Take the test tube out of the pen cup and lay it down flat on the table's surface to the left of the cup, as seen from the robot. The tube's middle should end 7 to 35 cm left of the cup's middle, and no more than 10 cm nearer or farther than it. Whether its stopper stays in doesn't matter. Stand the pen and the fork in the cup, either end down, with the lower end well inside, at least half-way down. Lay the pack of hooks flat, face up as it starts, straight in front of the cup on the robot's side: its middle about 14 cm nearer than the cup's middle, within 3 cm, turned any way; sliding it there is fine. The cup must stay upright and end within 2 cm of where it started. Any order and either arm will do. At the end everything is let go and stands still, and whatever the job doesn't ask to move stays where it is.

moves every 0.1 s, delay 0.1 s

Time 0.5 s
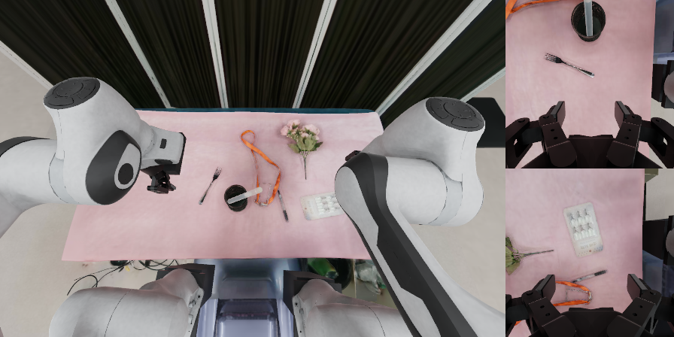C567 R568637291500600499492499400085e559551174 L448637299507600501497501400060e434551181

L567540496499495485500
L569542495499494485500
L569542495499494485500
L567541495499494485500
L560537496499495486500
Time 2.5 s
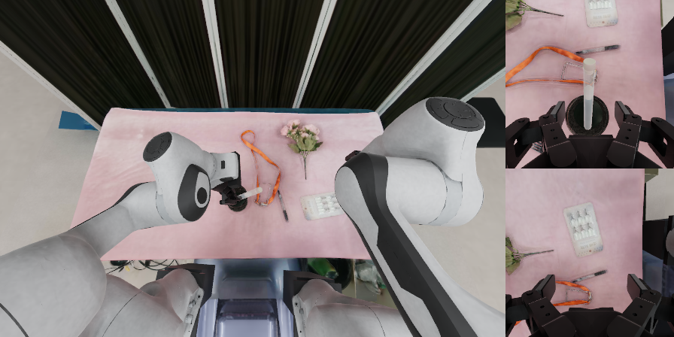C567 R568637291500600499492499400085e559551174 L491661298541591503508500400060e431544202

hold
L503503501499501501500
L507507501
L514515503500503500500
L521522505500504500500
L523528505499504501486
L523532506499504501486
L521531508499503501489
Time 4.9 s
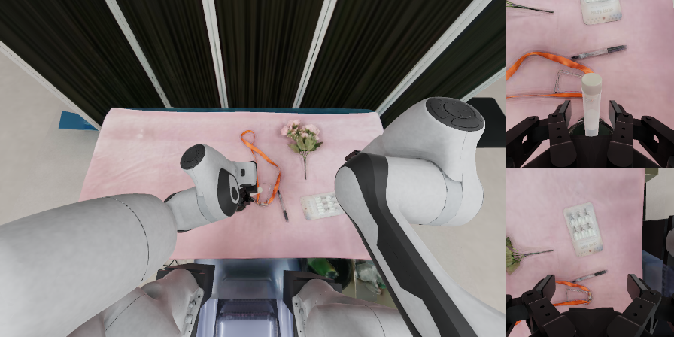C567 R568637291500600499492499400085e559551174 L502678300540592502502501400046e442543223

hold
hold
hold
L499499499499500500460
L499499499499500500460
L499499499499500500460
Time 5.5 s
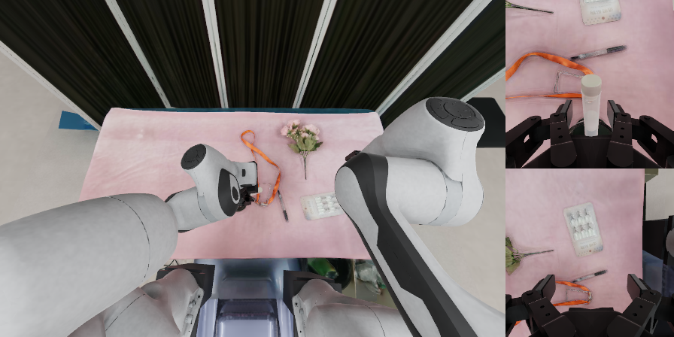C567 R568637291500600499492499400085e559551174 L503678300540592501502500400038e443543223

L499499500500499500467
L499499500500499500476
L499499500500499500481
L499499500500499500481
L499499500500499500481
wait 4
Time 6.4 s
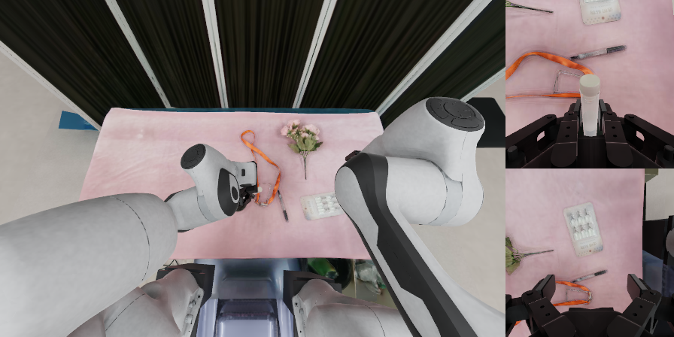C567 R568637291500600499492499400085e559551174 L503678300540591501503500400019e442543223

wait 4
L501496499
L502493499
L505480499
L507468499
L510451499
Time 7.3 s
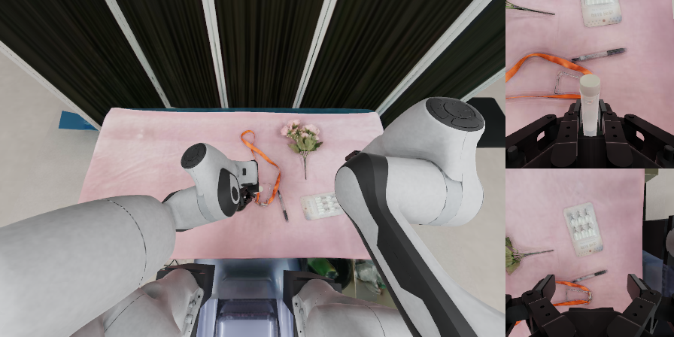C567 R568637291500600499492499400085e559551174 L503676300540592501504500400019e441543221

L513438500
L511432500500499501490
L508431501500497503490
L490445502499489510490
L474459505498483516490
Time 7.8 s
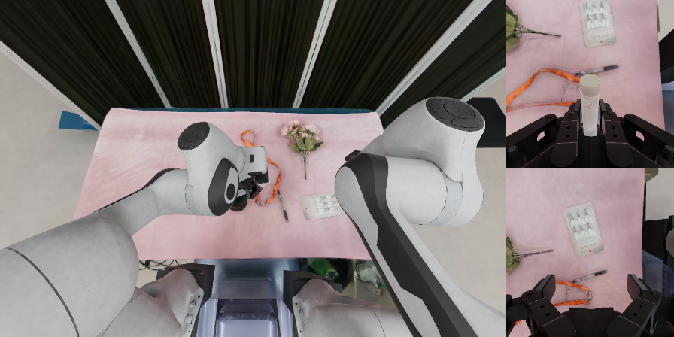C567 R568637291500600499492499400085e559551174 L508655300539592502506499400019e435543207

L451486507496476523490
L437506510494471526490
L429528511492471526490
L427541512491472524490
L429551512489474522490
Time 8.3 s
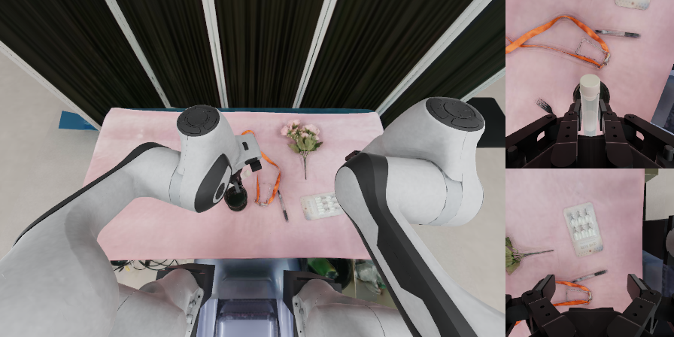C567 R568637291500600499492499400085e559551174 L487651302510599504537500407019e438545199

L432558511488476519490
L435562511487478517490
L437564512486479516490
L439565513485479515490
L441565517485479513490
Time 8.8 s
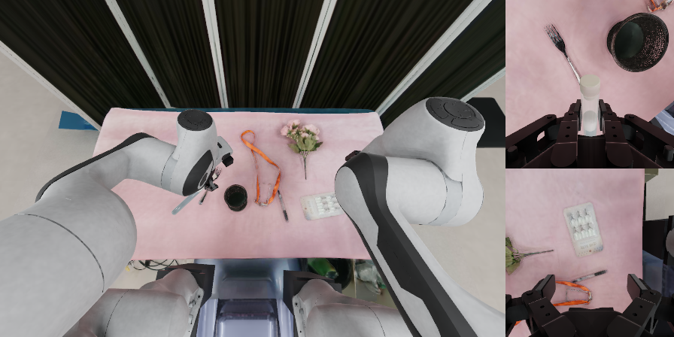C567 R568637291500600499492499400085e559551174 L461668304487599491563501422019e444543212

L443565520484479512490
L442565521483478511490
L448565519483480510490
L455565518484483508490
L472560515488489506490
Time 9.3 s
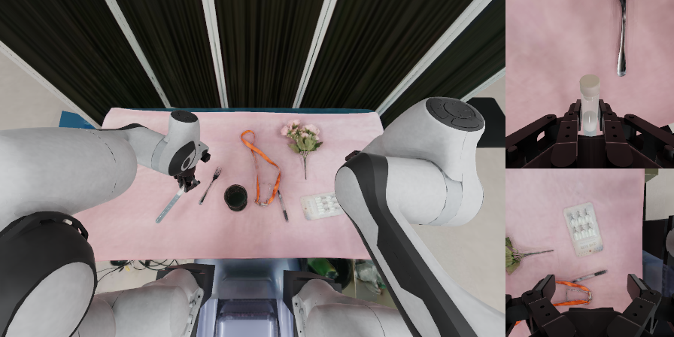C567 R568637291500600499492499400085e559551174 L435690306477591467583501445019e438547243

L485554512491494504490
L495542510495498503490
L499533508497500502490
L500523508
L500518508
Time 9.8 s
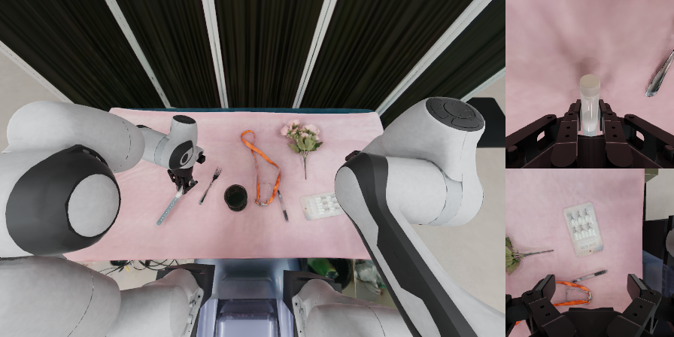C567 R568637291500600499492499400085e559551174 L429705308477587456588500453019e434556262

L500514508
L500512507
L500511506
L500511506
L501511505
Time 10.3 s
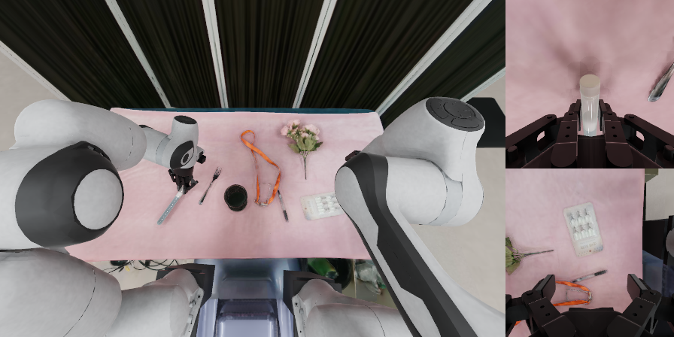C567 R568637291500600499492499400085e559551174 L429706309476587456588500452019e434557264

L501508503
L501505502
hold
hold
hold
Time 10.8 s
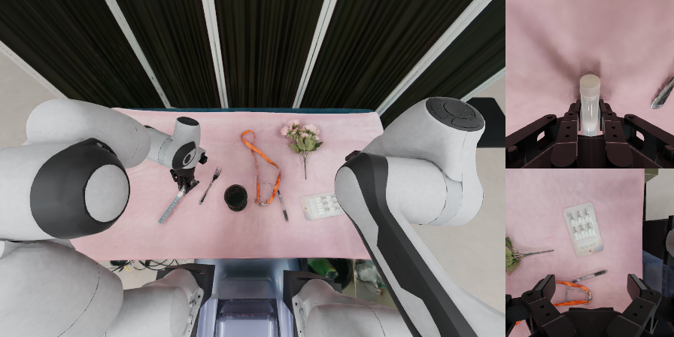C567 R568637291500600499492499400085e559551174 L429708310475587456587500451019e434559266

L500500501500500500525
L500500501500500500525
L500500501500500500525
L500500500500499499517
L500500499500499500508
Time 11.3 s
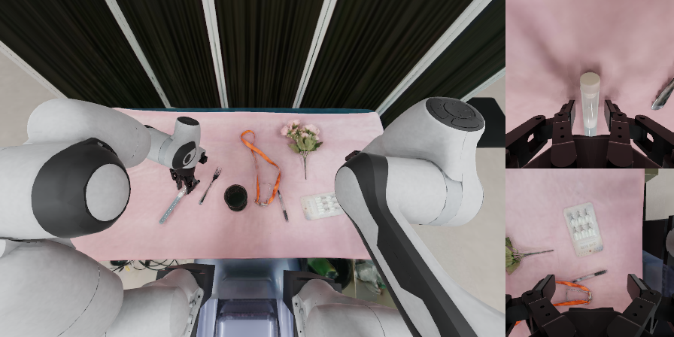C567 R568637291500600499492499400085e559551174 L429709310475587456587500451040e434559266

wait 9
L500498499
L500497499
L500489499
L501482499
L508473503
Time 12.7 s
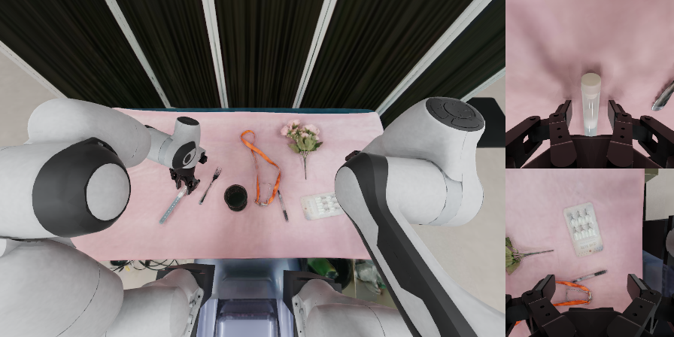C567 R568637291500600499492499400085e559551174 L429709310476587457588501452044e434559266

L515465505500499499500
L530464511500499499494
L543466516500499499494
L557475523500498499500
L567484527499496500500
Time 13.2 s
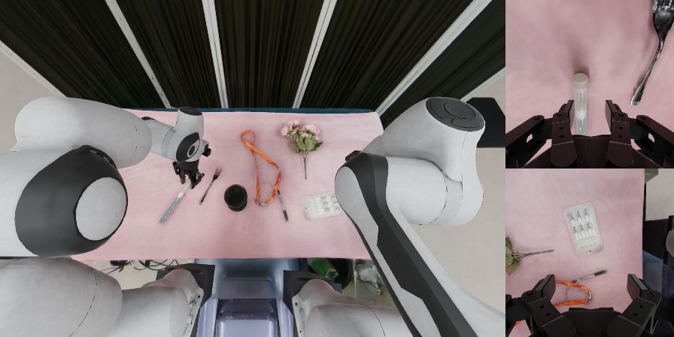C567 R568637291500600499492499400085e559551174 L438700315478588458589501455038e437556262

L564491527499496500500
L559497526498496500500
L543501520497496500500
L531503515497497500500
L517503509497497500500
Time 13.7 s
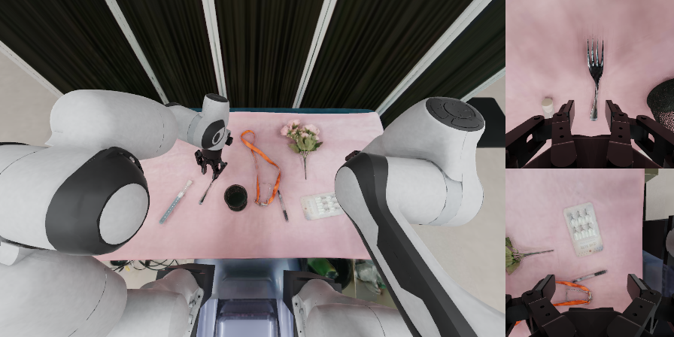C567 R568637291500600499492499400085e559551174 L459696324480589460591501458038e442559265

L508502505497498500500
L504500502497499500500
L503499500497499500500
L502498499497499500500
L502498499
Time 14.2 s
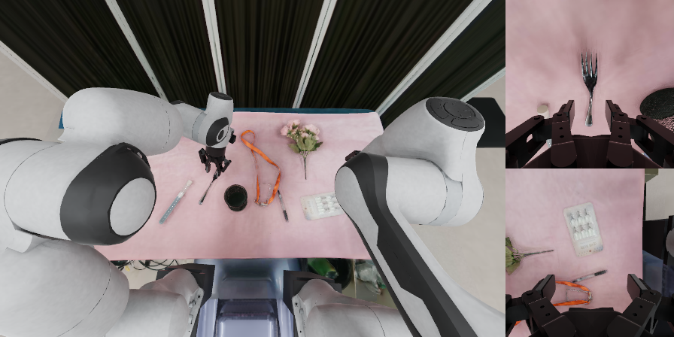C567 R568637291500600499492499400085e559551174 L462697326481589459591501460038e443561268

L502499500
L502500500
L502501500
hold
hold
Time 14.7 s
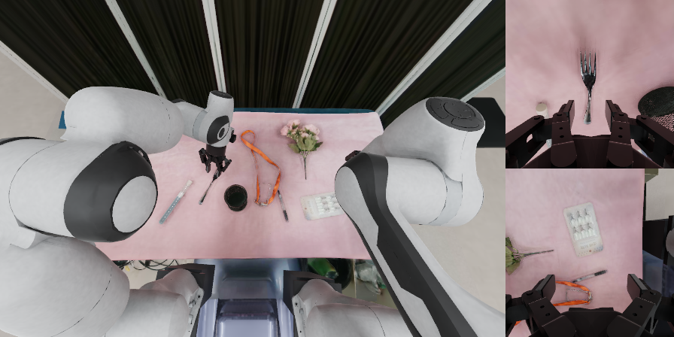C567 R568637291500600499492499400085e559551174 L462697326481588457592500460038e443561268

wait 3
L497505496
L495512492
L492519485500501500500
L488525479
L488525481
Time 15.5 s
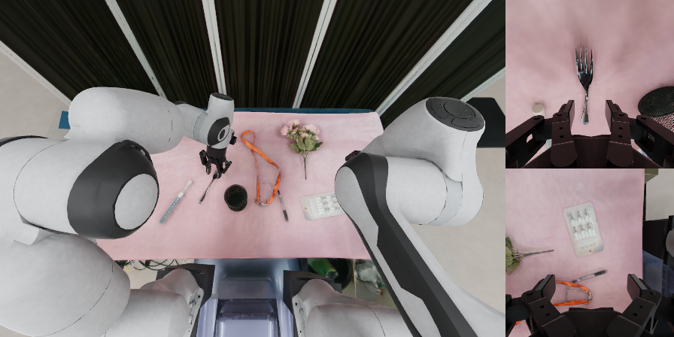C567 R568637291500600499492499400085e559551174 L462699323481587455592499460038e443562269

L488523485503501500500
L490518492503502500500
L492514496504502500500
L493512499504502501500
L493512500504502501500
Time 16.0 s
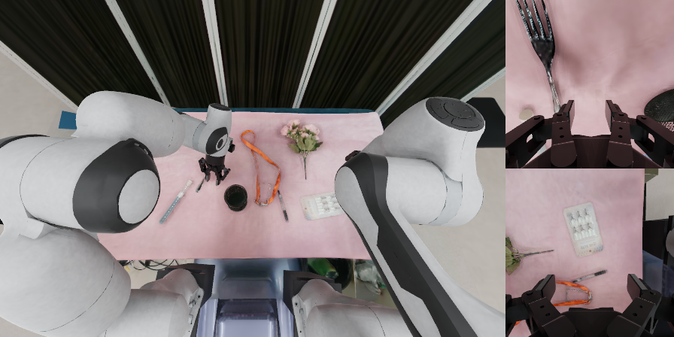C567 R568637291500600499492499400085e559551174 L460705319482587454592498460038e443563271

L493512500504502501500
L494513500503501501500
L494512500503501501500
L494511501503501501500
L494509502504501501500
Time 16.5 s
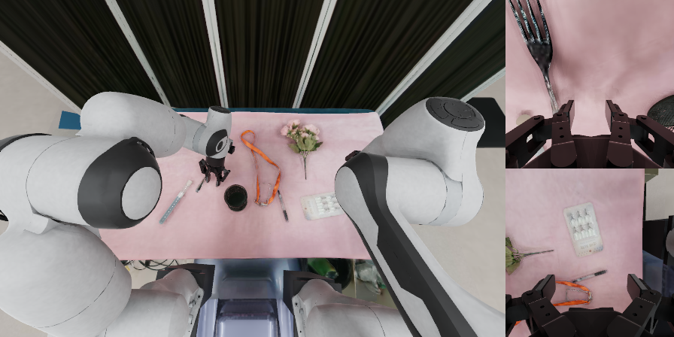C567 R568637291500600499492499400085e559551174 L460708318482587454592498460038e443564272

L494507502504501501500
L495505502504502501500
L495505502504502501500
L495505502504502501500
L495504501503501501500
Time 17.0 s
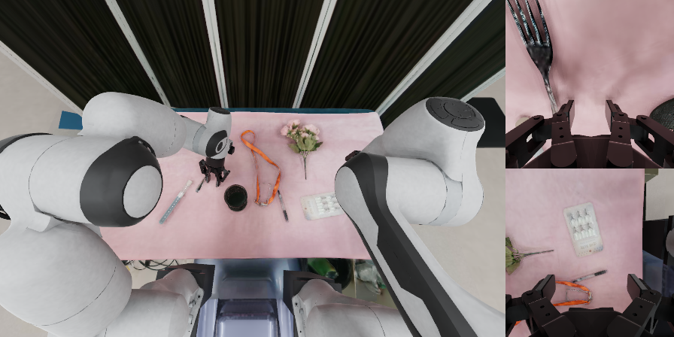C567 R568637291500600499492499400085e559551174 L460709319482587454592498460038e443565272

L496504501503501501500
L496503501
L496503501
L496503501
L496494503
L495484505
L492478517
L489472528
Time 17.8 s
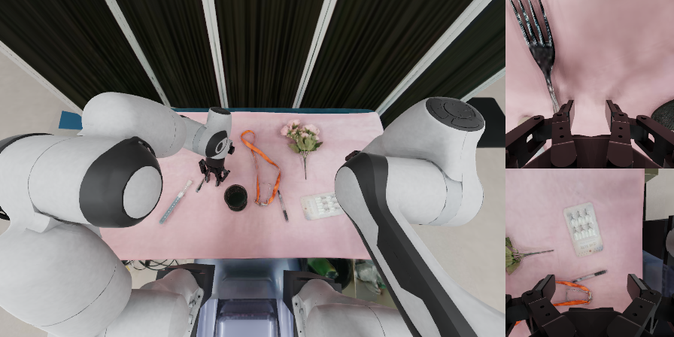C567 R568637291500600499492499400085e559551174 L460708319481588456592499460038e443564272

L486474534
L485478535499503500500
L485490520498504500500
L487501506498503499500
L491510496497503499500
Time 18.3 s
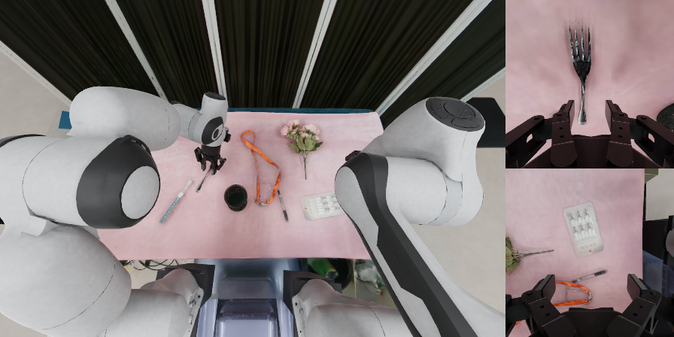C567 R568637291500600499492499400085e559551174 L455702330481589459592502460038e442564272

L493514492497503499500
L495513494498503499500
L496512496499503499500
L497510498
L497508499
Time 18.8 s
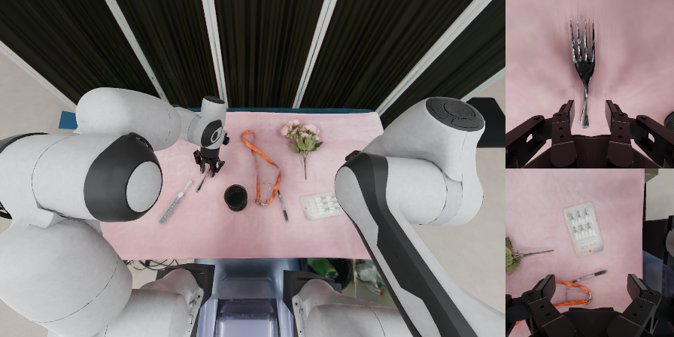C567 R568637291500600499492499400085e559551174 L454706328480588457592501460038e442566274

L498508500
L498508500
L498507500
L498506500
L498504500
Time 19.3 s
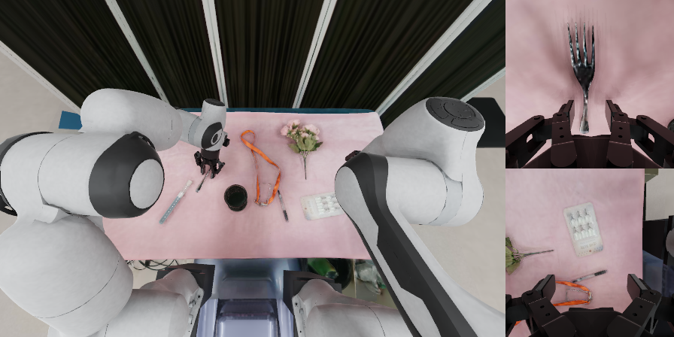C567 R568637291500600499492499400085e559551174 L454708328480588457591501460038e442567275

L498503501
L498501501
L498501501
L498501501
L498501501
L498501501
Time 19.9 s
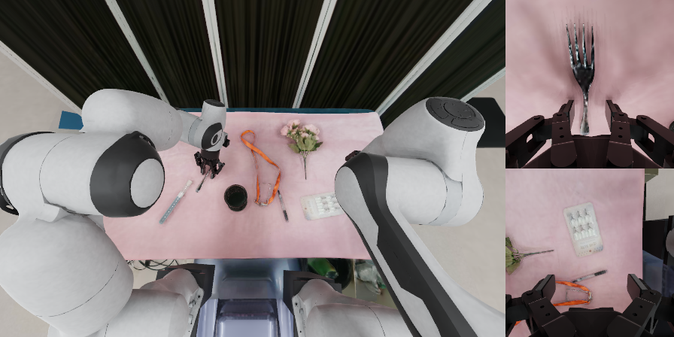C567 R568637291500600499492499400085e559551174 L454709328480588457591500459038e442567275

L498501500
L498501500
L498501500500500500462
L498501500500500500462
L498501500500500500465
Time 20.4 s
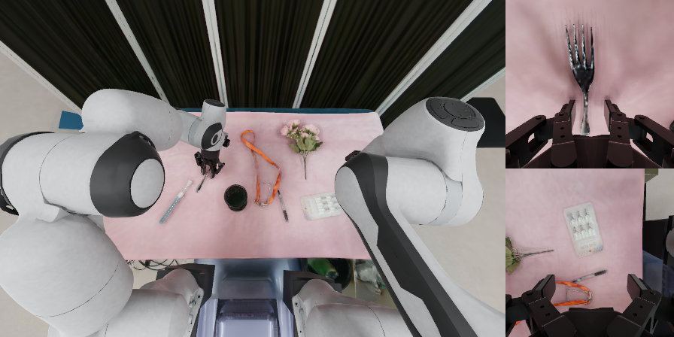C567 R568637291500600499492499400085e559551174 L454709328480588457591500458030e442567275

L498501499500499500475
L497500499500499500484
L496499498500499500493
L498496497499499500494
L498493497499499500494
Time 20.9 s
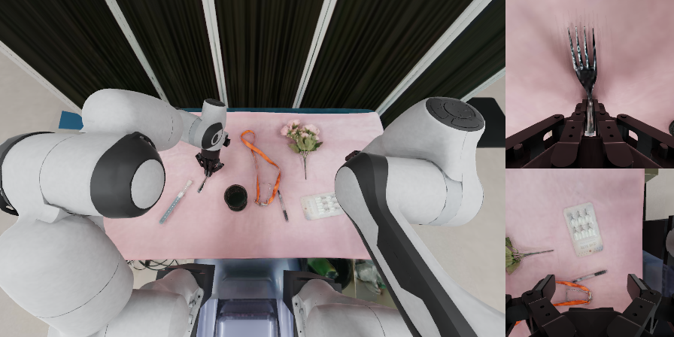C567 R568637291500600499492499400085e559551174 L454708329480589458590500457006e442566274

L500483496501501499494
L502472494502503499494
L510457487508511495494
L518445480513518492494
L528434468518526487494
L533428458521532484494
L534424450522534480494
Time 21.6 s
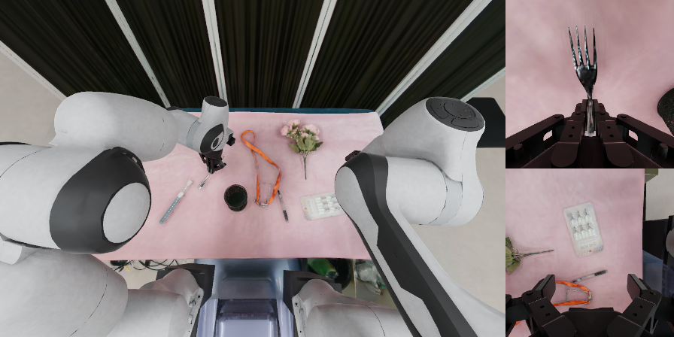C567 R568637291500600499492499400085e559551174 L461697328483595474580498440006e443557261

L531423446521535478494
L527425446520535477494
L526428448519535476494
L527435450516536474494
L530442453514536472494
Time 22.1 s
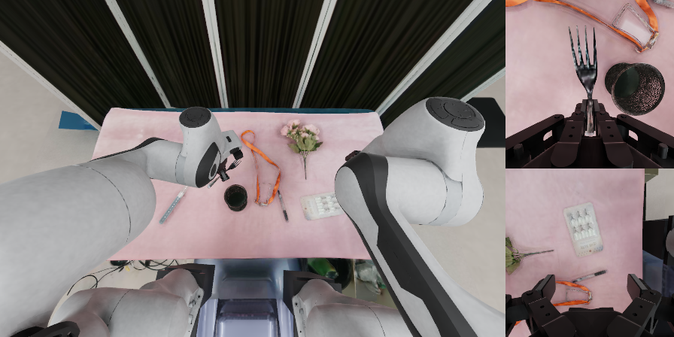C567 R568637291500600499492499400085e559551174 L475675316505600499548496412006e444543226

L530454457510537470494
L531464458505537468494
L529477461501536469494
L528487466498535470494
L524494474497528476494
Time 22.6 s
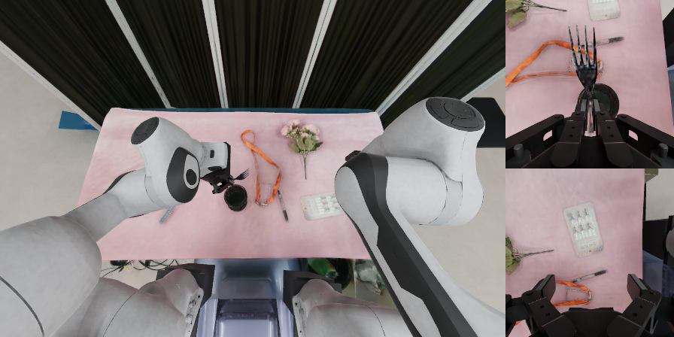C567 R568637291500600499492499400085e559551174 L485659303544590499499500400006e433544204

L521497481497521481494
L517497490497513487494
L515495495497508491494
L514492498497504494494
L513490499497503495494
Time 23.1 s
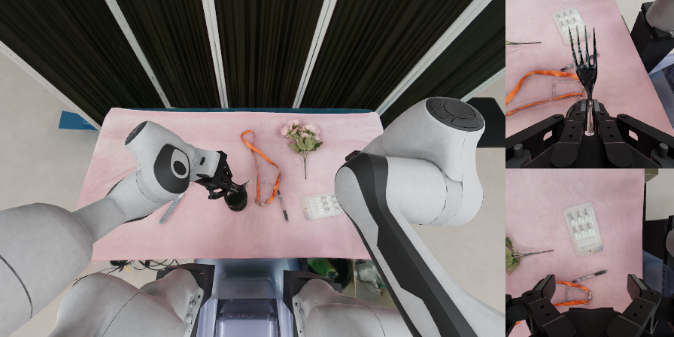C567 R568637291500600499492499400085e559551174 L488661298556582488478501402006e430543208

L513490498497502495494
L512490498497502495494
L510493498498501496494
L506496499
L503499499
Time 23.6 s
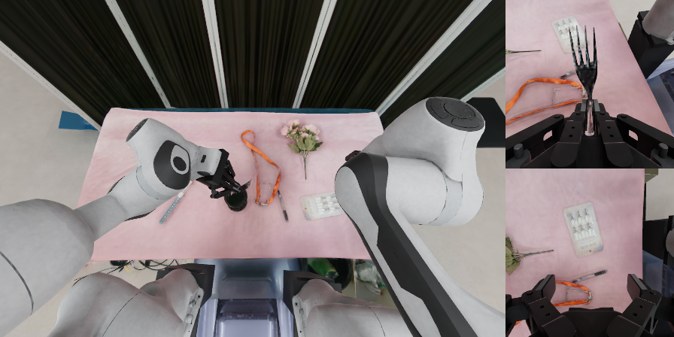C567 R568637291500600499492499400085e559551174 L490658297559580486477501403006e430543209

hold
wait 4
L500505501
L500510501
L500524502
L500537503
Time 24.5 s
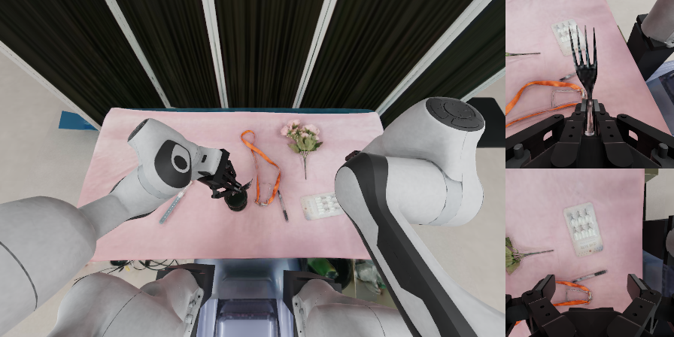C567 R568637291500600499492499400085e559551174 L491659297561578485476500403006e431543211

L499550503
L497559502
L496559501500500503494
L495556501501500504494
L495545502501500504494
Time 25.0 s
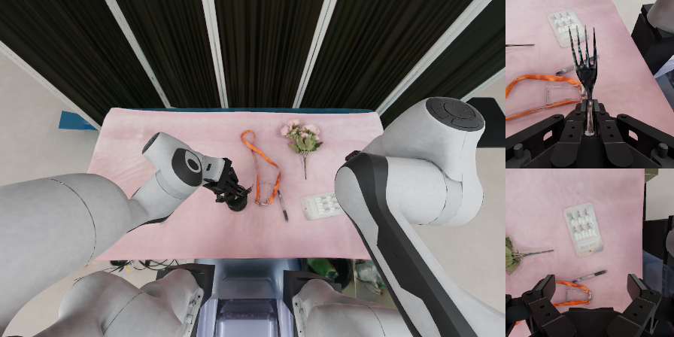C567 R568637291500600499492499400085e559551174 L492675297562577484476500403006e437543224

L496534504501500503494
L497522506
L498514507
L498508506502499502494
L498505505502499502494
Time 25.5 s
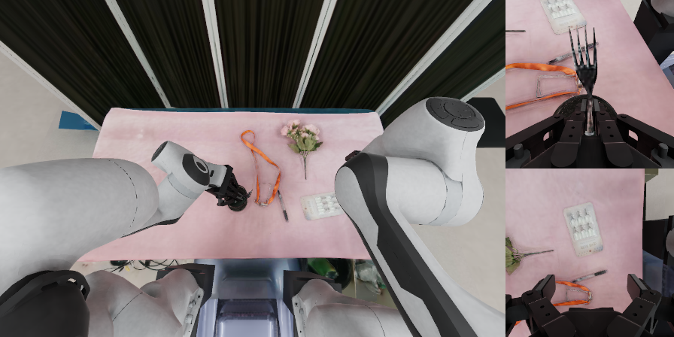C567 R568637291500600499492499400085e559551174 L492685297561578483475498403006e442545234

L497503504502499502528
L497503503502500502528
L497503503502500502526
L498503502502500502517
L498502501501500501508
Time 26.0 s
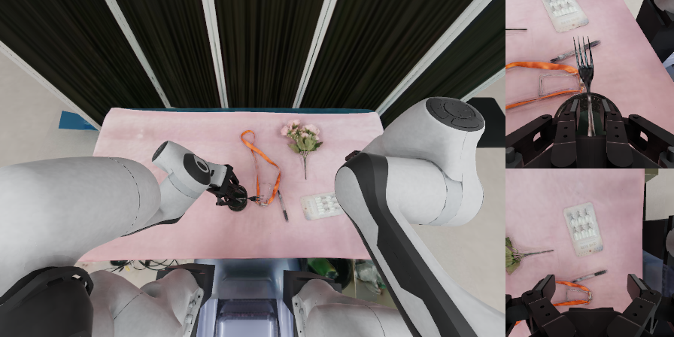C567 R568637291500600499492499400085e559551174 L491685298560578485476499403030e443545234

L499502500
L499501499
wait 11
R506501499500502500500
R512502498500504500500
R527504495500509500500
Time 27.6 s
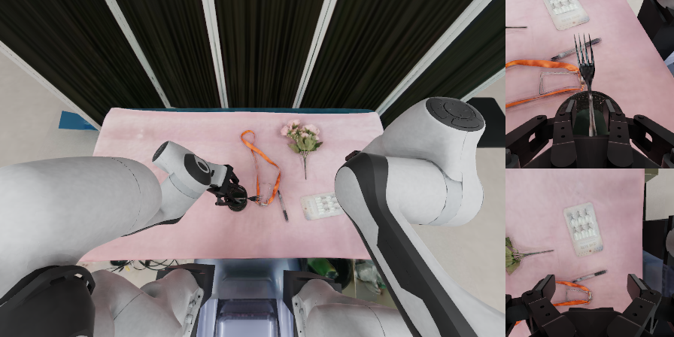C567 R568637291500600499492499400085e559551174 L491686298560579485476500403034e443545235

R541507492500513500500
R559510488500519499500
R570512486501523499500
R576514486501525499500
R579515486501526499500
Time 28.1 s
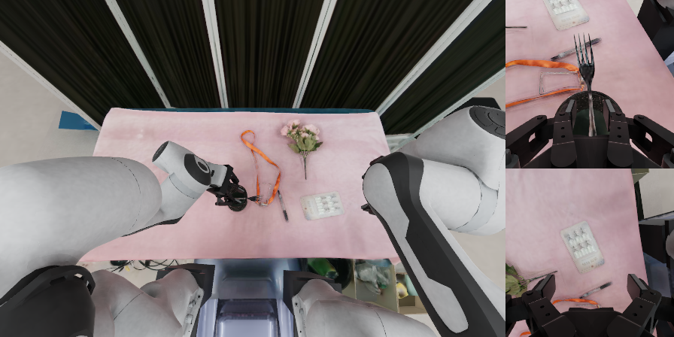C567 R585638288499600499474499404085e557551175 L491686298560579485476500403034e443545235

R579516487500527499500
R578516488499527499500
R571515490499524499500
R565512493498521499500
R550508497498516499500
